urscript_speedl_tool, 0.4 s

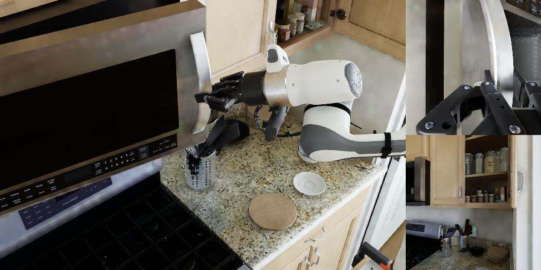R -2 626 887, -86 36 36, -39 0 -92, 29. Camera 1353, 0 65 76, 100 0 0

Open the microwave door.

speedl(in_tool([0.031, 0.115, -0.089, 0.06, -0.01, 0.02]), a=5)
rq_move(255)
